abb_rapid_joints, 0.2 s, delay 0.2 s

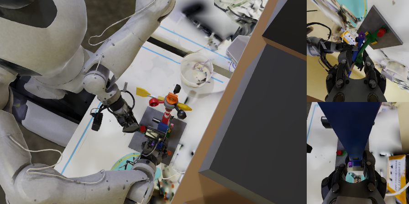R joints 9 -56 -44 -70 -34 -43 -23, 454 -90 138, -3 80 -60, 100 5 1, 38. L joints -7 -90 29 -110 65 -12 -71, 348 -94 175, 64 -27 -72, -35 73 -59, 27. Camera 508 -254 1199, -13 26 -96, 90 44 0
T_ROB_R: MoveAbsJ [8.8,-55.8,-44.0,-69.7,-33.9,-42.7,-23.4], vmax, fine, tool0;
T_ROB_R: g_MoveTo 38.0;
T_ROB_L: MoveAbsJ [-6.9,-89.9,28.7,-110.0,65.2,-11.7,-70.8], vmax, fine, tool0;
T_ROB_L: g_MoveTo 27.0;

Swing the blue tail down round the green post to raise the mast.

T_ROB_R: MoveAbsJ [5.4,-57.4,-45.1,-65.2,-36.3,-42.2,-33.3], vmax, fine, tool0;
T_ROB_R: g_MoveTo 35.1;
T_ROB_L: g_MoveTo 28.1;
